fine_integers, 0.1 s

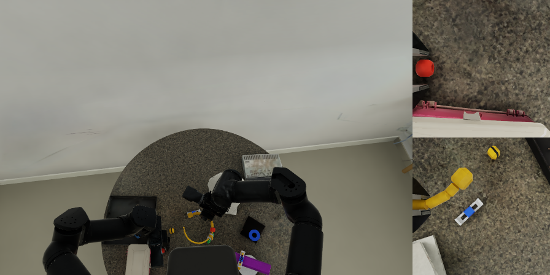R 364 -25 105, 3 18 -98, 87 -49 -6, 12. L 248 173 21, -21 -1 -98, -9 100 1, 35. Camera 48 -6 1388, 48 -3 -88, -4 -100 1
36425,-2548,10453,-25887,-15061,-1767,1202,24814,17343,2107,1361,-29278,59,3548

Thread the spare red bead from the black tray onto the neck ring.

36405,-2518,10468,-25877,-15056,-1764,0,24571,17178,1689,1342,-29248,101,3584
